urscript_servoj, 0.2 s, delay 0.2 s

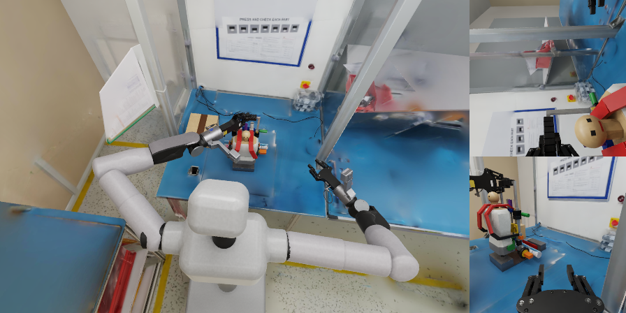R joints 46 101 -88 -97 93 -43 43, 409 -364 156, 76 65 0, 65 -76 0, 38. L joints -101 47 106 -109 -5 9 9, 522 -45 319, 63 -78 -1, 0 2 -100, 18. Camera -199 -34 1173, 52 3 -85, 7 -100 1
servoj([0.7994, 1.7573, -1.5392, -1.6985, 1.6245, -0.7563, 0.7569]) # right
rq_move(118) # right
servoj([-1.7682, 0.8223, 1.8533, -1.9055, -0.0911, 0.1523, 0.1489]) # left
rq_move(190) # left

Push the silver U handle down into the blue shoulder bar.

rq_move(117) # right
servoj([-1.7476, 0.8192, 1.8613, -1.9026, -0.0706, 0.1567, 0.1856]) # left
rq_move(255) # left
